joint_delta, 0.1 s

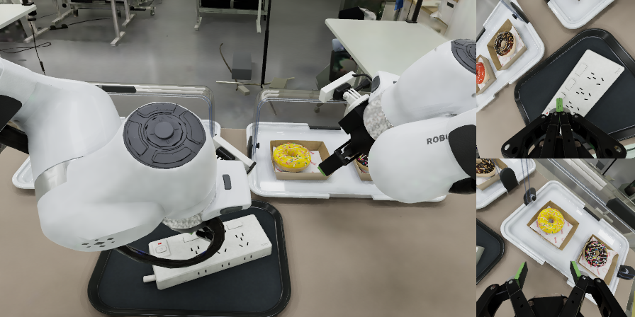R joints 19 -16 4 -156 2 173 -17, 481 -210 115, 50 19 -85, 60 -78 18, 88. L joints -7 -22 -46 -154 17 154 -34, 329 76 70, 46 2 -89, -47 -84 -26, 0. Camera -70 11 538, 79 -2 -61, 0 -100 4

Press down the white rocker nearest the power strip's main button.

L504502497502503500497500
